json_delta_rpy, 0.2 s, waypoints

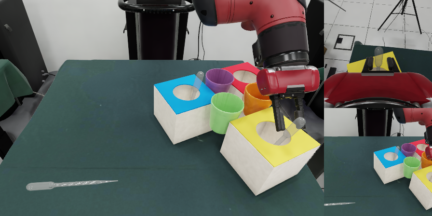R 796 229 174, 73 7 -68, 10 -100 0, 27. Camera 1070 -35 458, -75 5 -66, 4 100 2

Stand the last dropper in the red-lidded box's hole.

{"arm": {"position": {"x": -1.2, "y": 0.6, "z": 6.5}, "rotation": {"roll": 0.1, "pitch": 0.0, "yaw": 0.0}, "grip": 0.67}}
